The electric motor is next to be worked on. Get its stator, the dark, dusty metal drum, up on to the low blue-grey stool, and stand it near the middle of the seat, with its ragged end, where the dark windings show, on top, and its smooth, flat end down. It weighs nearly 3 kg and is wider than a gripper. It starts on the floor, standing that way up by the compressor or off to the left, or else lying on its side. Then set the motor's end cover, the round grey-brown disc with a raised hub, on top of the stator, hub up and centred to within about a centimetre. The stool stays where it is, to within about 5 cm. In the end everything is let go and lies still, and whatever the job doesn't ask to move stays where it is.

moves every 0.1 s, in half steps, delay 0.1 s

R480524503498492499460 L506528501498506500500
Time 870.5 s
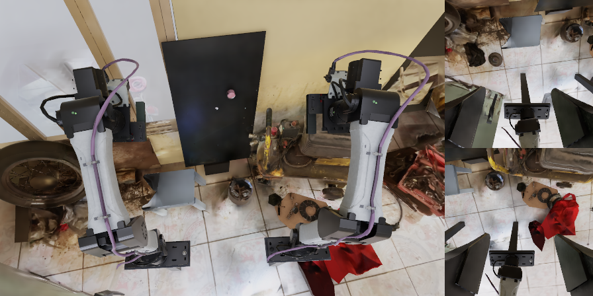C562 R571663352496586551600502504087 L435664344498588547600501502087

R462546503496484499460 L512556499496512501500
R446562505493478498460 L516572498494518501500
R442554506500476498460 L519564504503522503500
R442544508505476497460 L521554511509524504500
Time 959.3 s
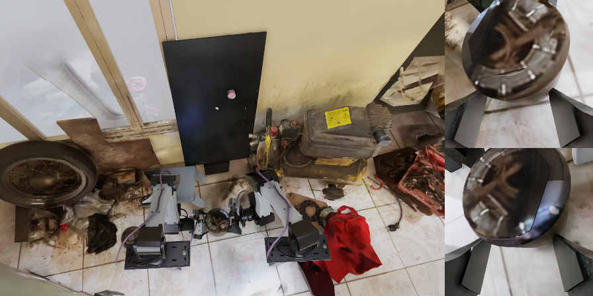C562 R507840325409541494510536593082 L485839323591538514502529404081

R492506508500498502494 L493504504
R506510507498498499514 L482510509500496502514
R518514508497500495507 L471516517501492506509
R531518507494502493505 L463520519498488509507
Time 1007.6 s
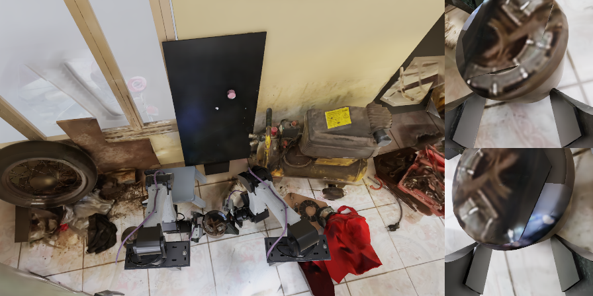C562 R504843322415551486508539592078 L482841321591539512497537407083

R500502498500500500508
R502504501
R502504501
R502504501
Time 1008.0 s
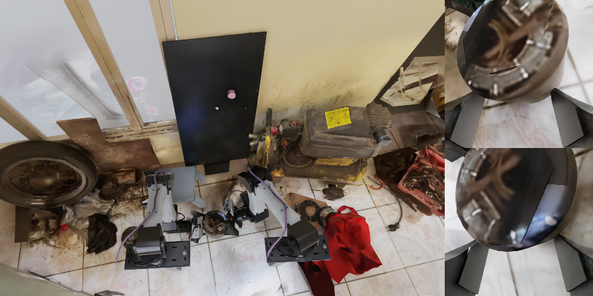C562 R504842322415550485508541591086 L482841322592538512496538408086

R502504501
R502504501
R502504501
R502504501
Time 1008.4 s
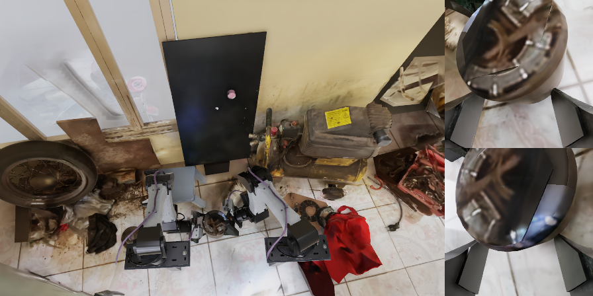C562 R504842322415550485508541591086 L482841321592538512496538407086

R502504501
hold
hold
hold
hold
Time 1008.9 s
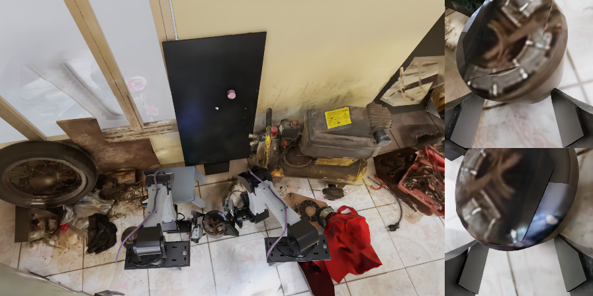C562 R504842321415550485508540591086 L482841321592538512496538407086

hold
R494500501500498500500 L505498497502502500500
R488498501498498500500 L509496494504504499500
R482496500496498501500 L513494493507508496500
R479494499493496504500 L518492491509510496500
R474492496491496504500 L522490489511512495500
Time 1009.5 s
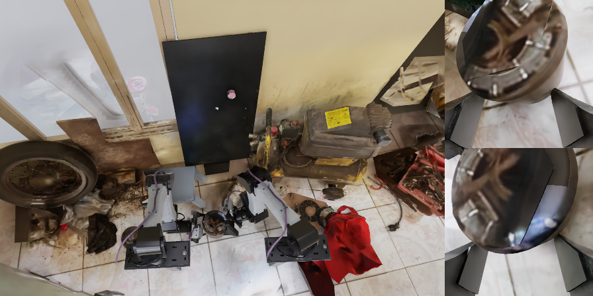C562 R503843322416552485508539592086 L482841321592538512496538407087

R474490494491496506500 L524490488513514495500
R474488494491496506500 L522490489511514495500
R474488496491496506500 L522490489511512495500
R474488496491494506494 L522490489511512493494
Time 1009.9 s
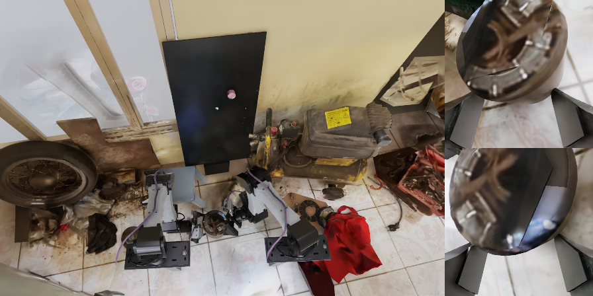C562 R503843322416552485508539592087 L482841322592538511496538408087

R474488496491494506494 L522490489511512493494
R474488496491494506494 L522490489511512493494
R474486494489496507489 L522490489511512493504
R474486494489496507494 L522490489511512493500
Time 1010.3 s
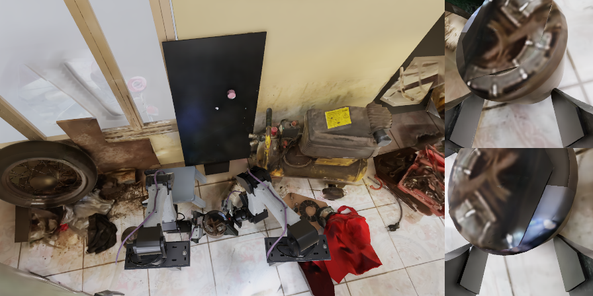C562 R504844322416553486508537592083 L482841322592538511496538408087

R474484494487496507489 L522490489511512493500
R475476492484496510489 L522490489511512493500
R475476492484498510489 L522490489511512493500
R475476492484498510489 L522490489511512493500
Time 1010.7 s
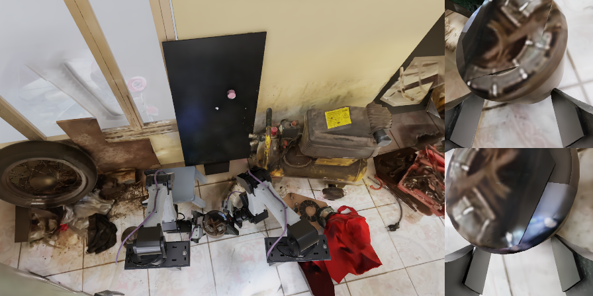C562 R504844322417554486508536593076 L482841322592538511496538408087

R473474492482498511489 L522490489511512493500
R473474492482498511489 L522490489511512493500
R472474494482496511489 L522490489511512493500
R472474494482496512489 L522490489511512493500
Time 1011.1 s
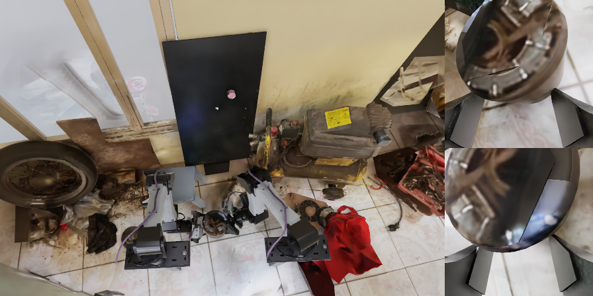C562 R505845322417554487509535593071 L482841322592538511495538408087

R469472493482496512489 L522490489511512493500
R469472493482496512494 L522490489511512493500
R468468493480496513489 L522490489511512493500
R468468493480496513489 L520490489511512493500
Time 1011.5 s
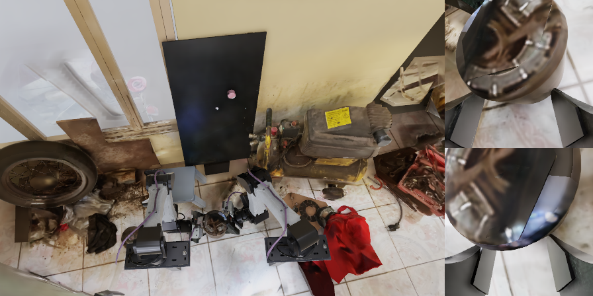C562 R505845322418555487509534593066 L482841322592538511495538408086

R468468493480496513494 L522490489511512493500
R471462493481496515489 L522490489511512493500
R470462495481496517489 L520490489511512493500
R468462497486494518489 L520490489511512493500
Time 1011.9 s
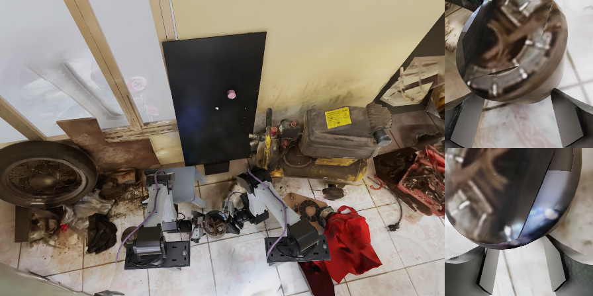C562 R506846321418556487511537592052 L482841322592538511495538408086

R466460502488492519489 L520490489511512493500
R466460502490492519489 L520490489511512493500
R466460502490492519489 L520490489511512493500
R464458503491492521489 L520490489511512493500
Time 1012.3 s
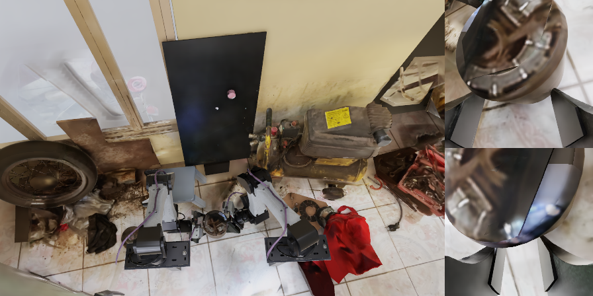C562 R507846321419557487513538591038 L482841322592538511495538408086

R462458503491490521489 L520490489511512493500
R462458503491490523489 L520490489511512493500
R462456503491490523489 L520490489511512493500
R461456501491490523489 L520490489511512493500
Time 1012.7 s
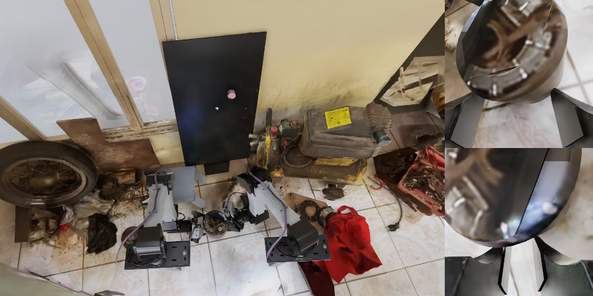C562 R507846321420558488514538591024 L482841322592538511495538408086

R461456499492488525489 L520490489511510493500
R459454500490488525489 L520490489511510493500
R458454498490488525491 L520490489511510493500
R458452496490488525493 L520490489511510493500
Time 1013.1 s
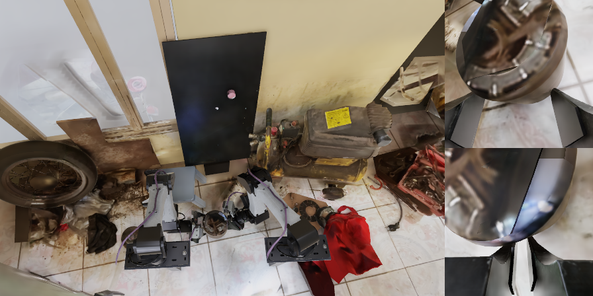C562 R508847322420559489515537591009 L482841321592538511495538408086

R458452496490486527495 L520490489511510493500
R455452494490486527495 L520490489511510493500
R455450494490486527500 L520490489511510493500
R456452498492486527500 L520490489511510493500
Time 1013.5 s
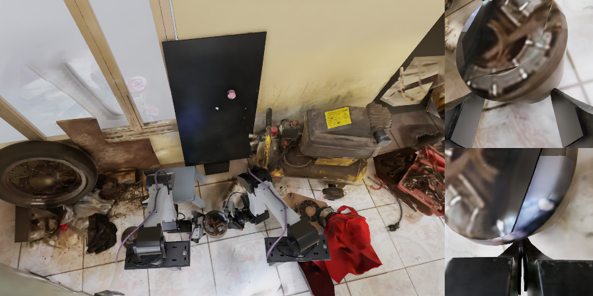C562 R507846319420558486514541590000 L482841321592538511495538408086

R460458514497490523500 L520490489511510493500
R465464527503494520500 L520490489511510493500
R467468533507494519504 L520490489511510493500
R468470537508496517500 L520490489511510493500
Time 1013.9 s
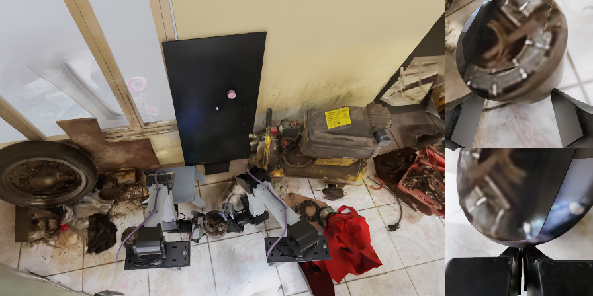C562 R506845316418554481510547588000 L482841321592538511495538408086

R470472538510496516500 L520490489511510493500
R469472541510496516500 L520490489511510493500
R469472541512496516500 L520490489511510493500
R469472541512496516500 L520490489511510493500
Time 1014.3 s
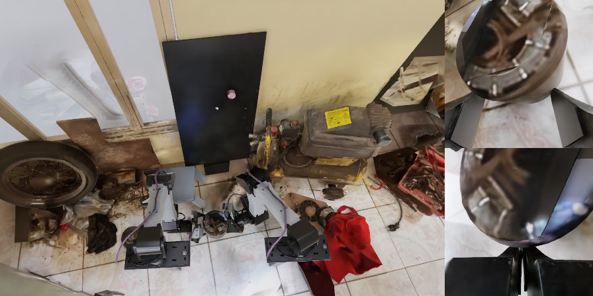C562 R506844316418554480510547588000 L482841321592538511495538408086

R471472540512496516500 L520490489511510493500
R471472540512496516500 L520490489511510493500
R469472541512496516500 L520490489511510493500
R469472541512496516500 L520490489511510493500
R469472541512496516500 L520490489511510493500
R469472541512496516500 L520490489511510493500
R471472540512496516500 L520490489511510493500
R500500500500500500500 L500500500500500500500
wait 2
L502500500500502500504
hold
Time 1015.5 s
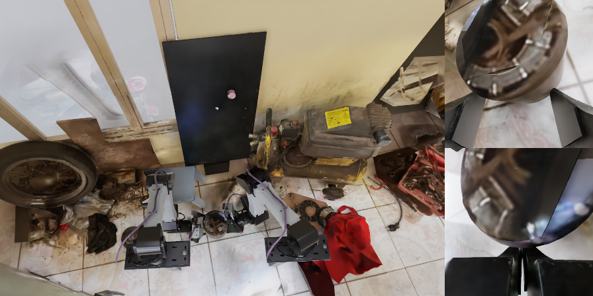C562 R506844315418554480510547587000 L482841321592538511495538407084

R513494501501502504490 L500500498500500498514
R527488500504502507500 L497498497497498497505
R533482510505504513526 L495498495495496495500
R536480522508506515526 L490500492493494498500
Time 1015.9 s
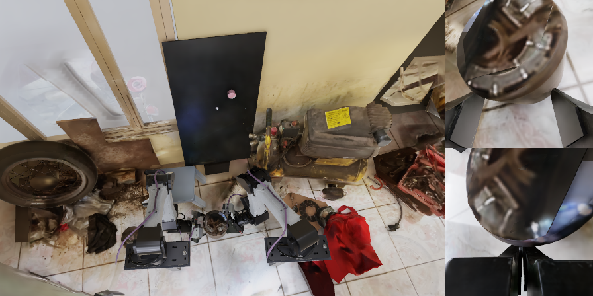C562 R506842316415549479506547588006 L482841321592537510496537407086

R534488529507508513540 L487500491491492498500
R527492526507506511540 L487502491491492498500
R521498518504506509540 L487502491491492498500
R517506510502508510534 L487504491491492498500
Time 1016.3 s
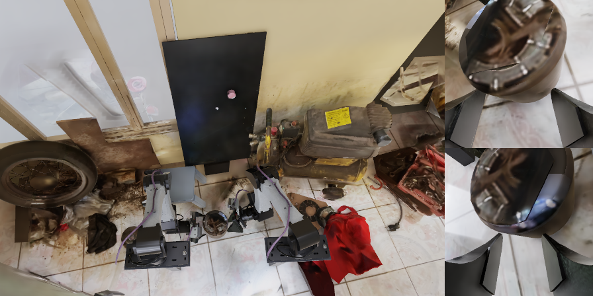C562 R507838322410541484503542591060 L481840321593535512500533406086

R514512499498508507519 L490504492494494499500
R514518488497508505508 L492506492
R514524474493510498500 L496506491
R513526468490510494500 L496506491
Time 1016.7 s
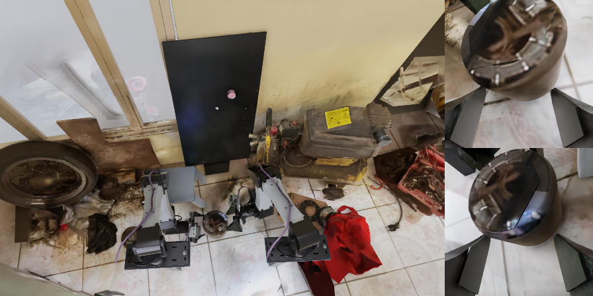C562 R506836326407533485500539592086 L480840321593534513502531405086

R514528472490510492500 L496506493
R512528474492508492500 L494506493
R506528476492508492500 L496506493
R505528476494508491500 L496506493
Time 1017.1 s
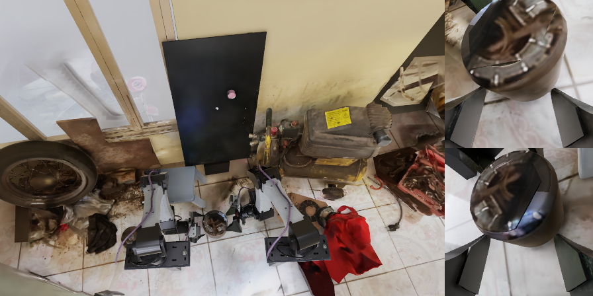C562 R505836325406532486501541591086 L480840321593534514503531405086

R505528478496508491500 L498506492
R510528483498508490500 L498506492
R515530486497510488500 L499506494
R518530489499510488500 L498506492
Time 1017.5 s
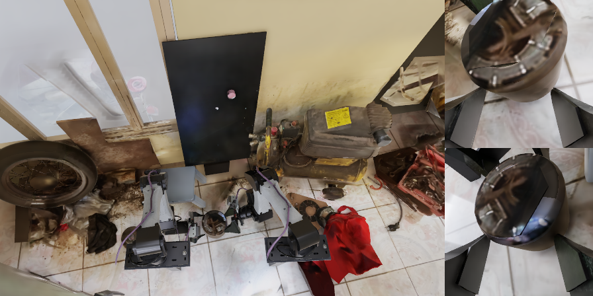C562 R503835324406531484499543590086 L480840321593534514503531405086

R520532489499510488500 L499506494
R520532489499510488500 L501504494
R520532489499510488500 L501504494
R520530489499510488500 L501502494
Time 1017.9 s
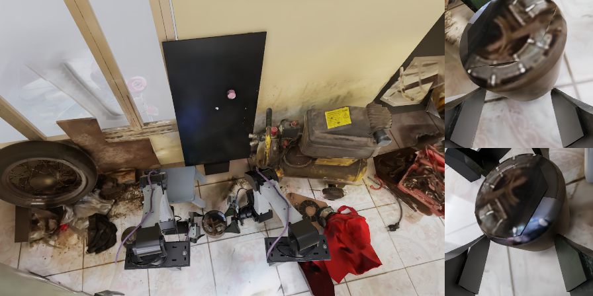C562 R503836324406531485500542591086 L480840320593535514503531405086

R518526489497508488500 L501502496
R516520488496506491500 L501502496
R512514489494504493500 L501502496
R508508490495502495500 L501500496
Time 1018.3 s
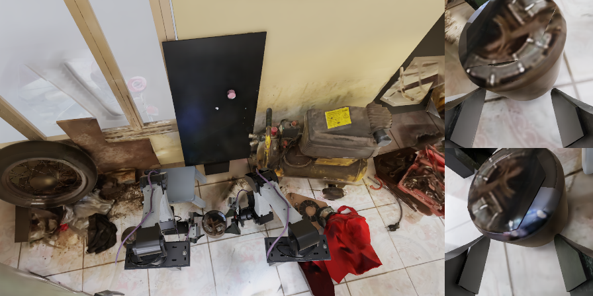C562 R504838323407535488504541591086 L480840320593535514503531405086

R504504493
R502502493
R503500495
R502500493
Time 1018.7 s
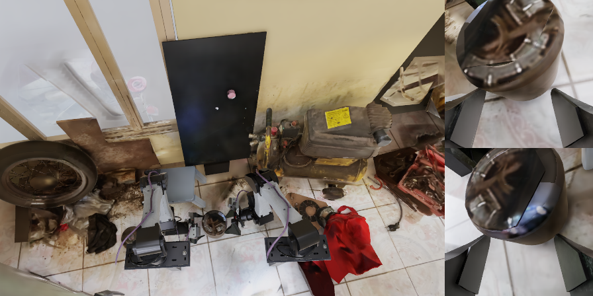C562 R505839323407536489505541591086 L480840320593535514503531405086

R501500496
hold
hold
hold
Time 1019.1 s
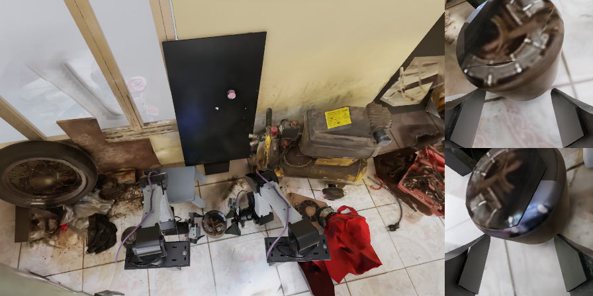C562 R505839323408536488505542590086 L480840320593535514503531405086

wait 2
R488498501503498503500 L505500503
R479498497 L508500506
R480498495 L506500509
R477498491501496504500 L508500506
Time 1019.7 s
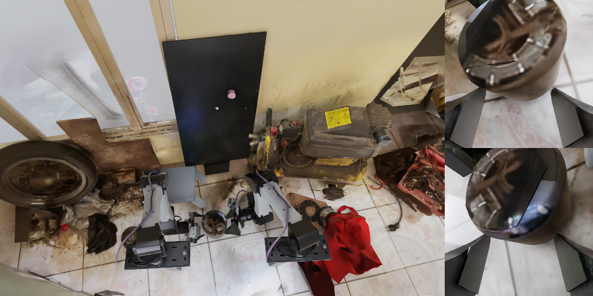C562 R504840322407536487504543590086 L480840321593535514503531405086

R478498495 L509500504
R482498492 L509500502
R477496491503494503500 L512498497501504496500
R475494492501492506500 L513494495502506493500
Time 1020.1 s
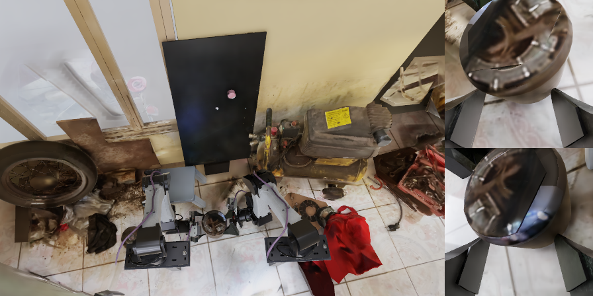C562 R503840323408536488506544590086 L481841321593535514503530405086

R471492491502490508500 L519492493504508491500
R469490491502488508500 L522490490503510489500
R467490491502486508500 L524488490505512488500
R467488491502486508500 L523488492505510488500
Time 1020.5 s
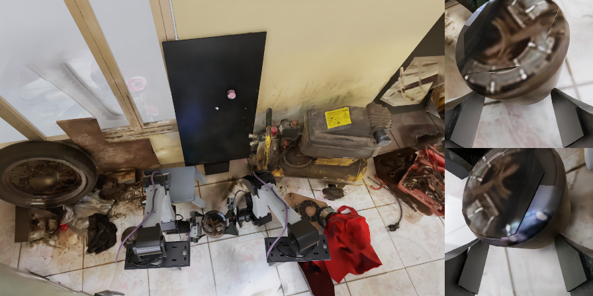C562 R503840323408537489506544590087 L481841321593535513502530405087

R469488491502488508500 L521488493505508488500
R469488491502488508500 L521486493505508486500
R469488491502488508500 L521486493505508486500
R469488491502488508494 L521486493505508488494
R469488491502488508494 L521486493505508488494
R469488491502488508494 L521486493505508486494
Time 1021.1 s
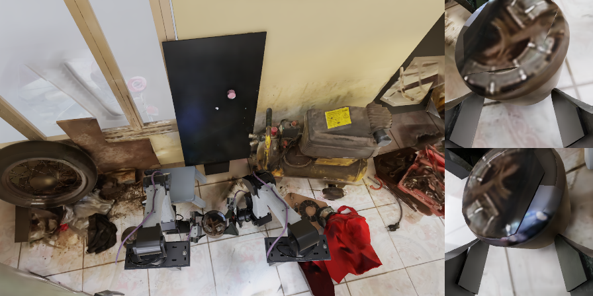C562 R503840323408537489506544590087 L481841321593535513501530405087

R469488491502488508504 L521486493505508486504
R469488491502488508500 L521486493505508488500
R469488491502488508500 L521486493505508488500
R469488491502488508500 L521486493505508488500
R469488491502488508500 L521486493505508486500
R469488491502488508500 L521486493505508486500
R469488491502488508500 L521486493505508488500
R469488491502488508500 L521486493505508488500
R469488491502488508500 L521486493505508488500
R469488491502488508500 L521486493505508488500
R469488491502488508500 L521486493505508486500
R469488491502488508500 L521486493505508486500
R469488491502488508500 L521486493505508488500
R469488491502488508500 L521486493505508488500
R469488491502488508500 L521486493505508488500
R453474511514482515490 L534474477499510478490
R438458532526478523490 L544460463494514466490
R424450535531474527490 L553450454494516458490
R411442540536470530490 L561438446490518451490
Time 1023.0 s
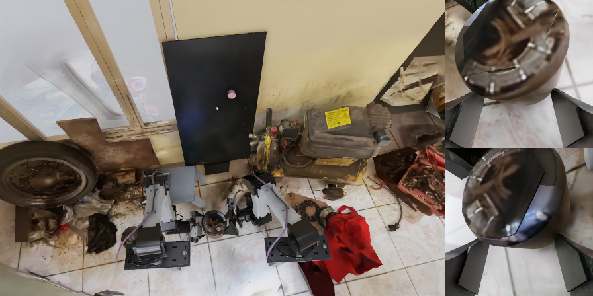C562 R503840323408537489506544590087 L481841321593535513501530405087

R411442540534470531490 L561438446490518451490
R411440540535470533490 L559440447491518453490
R411440540535470533490 L559440447491518453490
R411438540535470533490 L559440447491518453490
R411438540537468532490 L559440447491518453490
R409436541537468534490 L559440447491518453490
R409436541535468535490 L559440447491518453490
R409434541535468535490 L559440447491518453490
R409434541537468534490 L559440447491518453490
R409432541538466536490 L559440447491518453490
R407430541538466536490 L559440447491518453490
R407430541538466536490 L559440447491518453490
R407428541538466536490 L559440447491518453490
R407428541538466538490 L559440447491518453490
R405426541538466538490 L559440447491518453490
R405426541538464538490 L559440447491518453490
R405424541538464540490 L559440447491518453490
R405424541538464540490 L559440447491518453490
R403422542538464540490 L559440447491518453490
R403422542538464540490 L559440447491518453490
R403420542539464542490 L559440447491518453490
R403420542539462542490 L559440447491518453490
R403418542539462542490 L559440447491518453490
R401418540539462542490 L559440447491518453490
R401416542539462544490 L559440447491518453490
R401416542539462544490 L559440447491518453490
R401414540539460544490 L559440447491518453490
R401412540540460546490 L559440447491518453490
R399412541540460546490 L559440447491518453490
R399410541540460546490 L559440447491518453490
R399410541540460546490 L559440447491518453490
R399408541540458548490 L559440447491518453490
R399408541540458548490 L559440447491518453490
R399408541540458548490 L559440447491518453490
R399408541540458548490 L559440447491518453490
R399408541540460548490 L559440447491518453490
R399408541540460548490 L559440447491518453490
R399408541540458548490 L559440447491518453490
R399408541540458548490 L559440447491518453490
R399408543540458548490 L559440447491518453490
R399408541540458548490 L559440447491518453490
R399408541540458548490 L559440447491518453490
R399408541540460548490 L559440447491518453490
R399408541540460548490 L559440447491518453490
R399408541540458548490 L559440447491518453490
R500500500500500500490 L500500500500500500490
hold
R498496500 L503498497
R500502500500498502495 L505496497501502498492
L505496497501502498492
L506496499501502498492
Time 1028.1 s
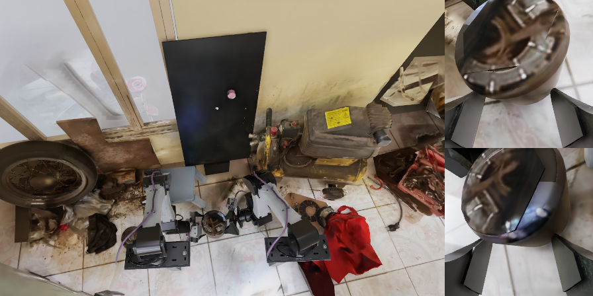C562 R503841323408537489506543590079 L481841321593536513502530404085

R496500499 L505496497
R496500499 L506496499
R491498498501496504509 L508496498503504497514
R487496497499494504509 L512494497503504495500
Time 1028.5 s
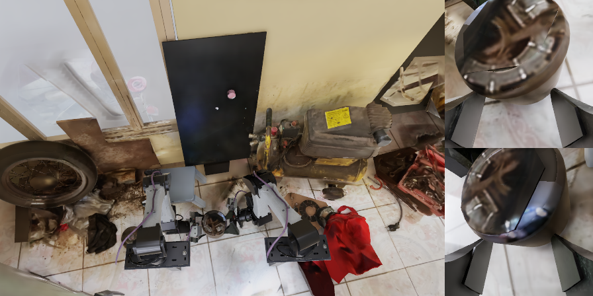C562 R503841323408537488506543590080 L481841321593536513502530404085

R487494497501496504506 L512494497503504495500
R484490492499494504500 L511492495502504493500
R480488493501492506500 L513490493502504491500
R478488493501492506500 L513490493502504491500
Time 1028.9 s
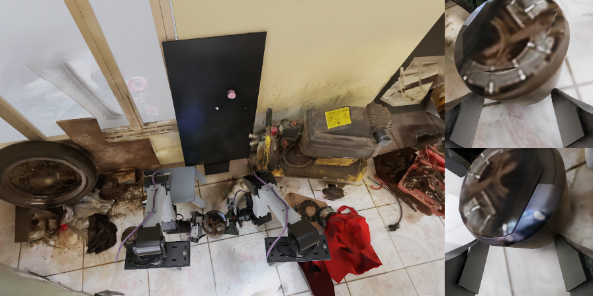C562 R503841323408537488506544590086 L481841321593536512501531405087

R473486492501492506500 L515488494502506489500
R469484491502490508500 L517486492503506487500
R469484491502490508494 L517486492503506487494
R471482491502490508494 L517486492503506487494
R471482491502490508494 L517486492503506487494
R471484491502490508504 L517486492503506487504
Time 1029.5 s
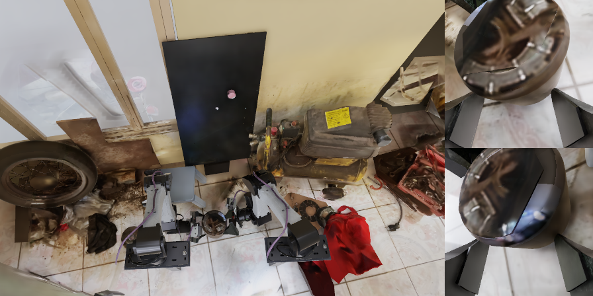C562 R503841323408537488506544590087 L481841321593536512501531405087

R471484491502490508500 L517486492503506487500
R471484491502490508500 L517486492503506487500
R471482491502490508500 L517486492503506487500
R471482491502490508500 L517486492503506487500
R471484491502490508500 L517486492503506487500
R471482491502490508500 L517486492503506487500
R471482491502490508500 L517486492503506487500
R471484491502490508500 L517486492503506487500
R471484491502490508500 L517486494503506487500
R471482491502490508500 L517486492503506487500
R471482491502490508500 L517486492503506487500
R471484491502490508500 L517486492503506487500
R471484491502490508500 L517486494503506487500
R471482491502490508500 L517486492503506487500
R454464490502482518490 L526468490506508474490
R440446490502472526490 L536450487509510461490
R428430493505466536490 L544430477503510446490
R416416494508458543490 L550410469498506433490
R423410480494456545490 L546414454487502437490
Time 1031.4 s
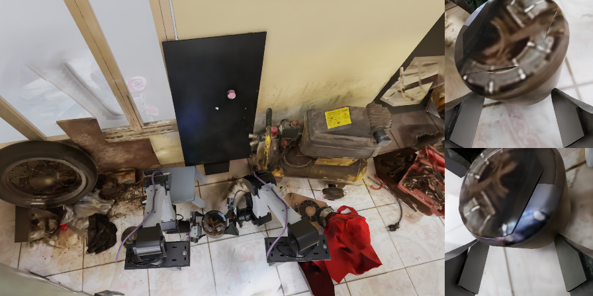C562 R503841323408537488506544590087 L481841321593535512500531405087

R429406464481454548490 L543418438475498440490
R437400460464456546490 L542408436465494439490
R446392453449460543490 L542398436453490435490
R452386446434462541490 L544390436440490432490
